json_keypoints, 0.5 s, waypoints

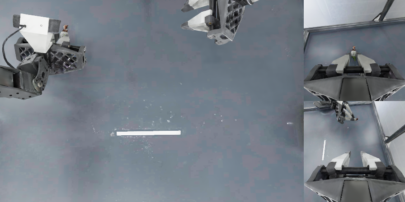R 226 -85 143, 6 76 -65, 100 -8 -1, 35. L 228 204 45, 81 -14 -57, -17 -99 0, 19. Camera -156 -4 795, 29 -1 -96, -2 -100 0
{"right": {"points": [219.0, -175.4, 221.3, 198.5, -82.2, 143.5, 253.4, -86.8, 143.1]}, "left": {"points": [130.4, 220.8, 113.2, 224.4, 184.5, 45.1, 231.1, 223.2, 45.1]}}

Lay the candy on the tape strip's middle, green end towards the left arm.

{"right": {"points": [218.9, -175.2, 221.4, 198.3, -82.0, 143.5, 253.6, -86.7, 143.1]}, "left": {"points": [72.7, 203.8, 117.0, 129.3, 119.6, 51.5, 149.4, 138.3, 50.6]}}
